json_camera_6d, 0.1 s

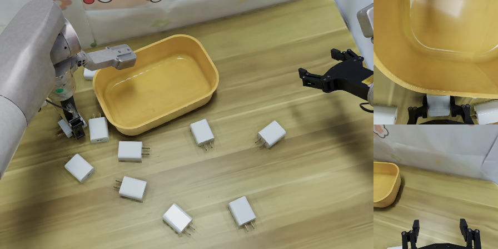R 248 -110 808, -45 -40 79, 84 -49 23, 70. L -238 -2 901, -9 47 88, 59 73 -33, 36. Camera 842, 0 -40 -92
{"right": {"position": [0.248, -0.110, 0.808], "rotation": [-0.297, -0.772, -0.563, 0.840, -0.491, 0.230], "gripper": 0.070}, "left": {"position": [-0.238, -0.002, 0.901], "rotation": [0.799, -0.491, 0.347, 0.594, 0.735, -0.328], "gripper": 0.036}}

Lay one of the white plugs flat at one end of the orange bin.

{"right": {"position": [0.248, -0.110, 0.808], "rotation": [-0.297, -0.772, -0.563, 0.840, -0.491, 0.230], "gripper": 0.070}, "left": {"position": [-0.238, -0.006, 0.891], "rotation": [0.798, -0.492, 0.349, 0.595, 0.734, -0.328], "gripper": 0.000}}
